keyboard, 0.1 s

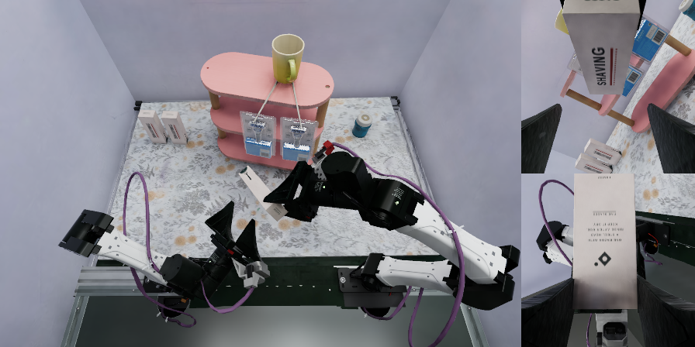R 22 615 284, -79 50 34, 49 86 -15, 55. L -58 657 268, 61 -23 76, 49 86 -13, 90. Camera 949, -2 86 51, 100 2 0

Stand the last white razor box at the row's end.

R> x11 L> d8 f2 w2 e2 j1
